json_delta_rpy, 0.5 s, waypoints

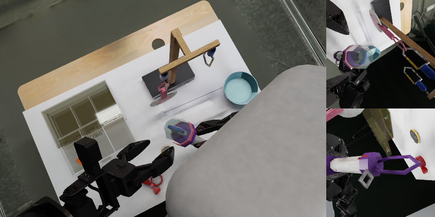R 171 -47 184, 19 98 3, -87 15 46, 30. L 198 49 275, 22 -83 -52, -53 -55 64, 80. Camera 157 65 1023, 16 -8 -98, -44 -90 0

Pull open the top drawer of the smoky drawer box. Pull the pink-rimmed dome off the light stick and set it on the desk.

{"right": {"position": {"x": -0.1, "y": 0.2, "z": -0.1}, "rotation": {"roll": -0.1, "pitch": 0.0, "yaw": 0.0}, "grip": 0.00}, "left": {"position": {"x": 8.7, "y": -13.1, "z": 2.3}, "rotation": {"roll": -1.1, "pitch": -0.6, "yaw": -1.1}, "grip": 0.86}}
